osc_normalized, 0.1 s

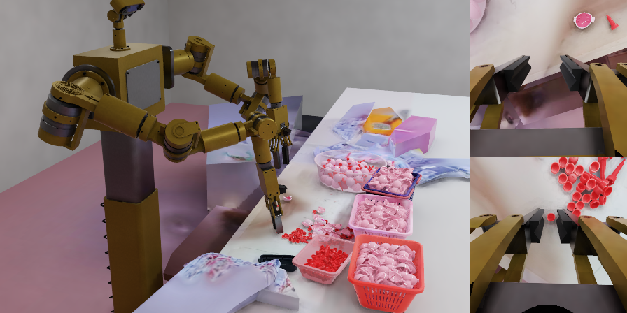R 556 -100 23, 18 12 -98, 56 -83 0, 19. L 468 262 104, 14 -4 -99, -34 -94 -1, 45. Camera 977 -1679 862, -32 88 -34, 94 34 0

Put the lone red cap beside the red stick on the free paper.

[0.004, -0.003, -0.007, 0.000, 0.000, 0.000, 0.62, 0.000, 0.000, 0.000, 0.000, 0.000, 0.000, -0.02]
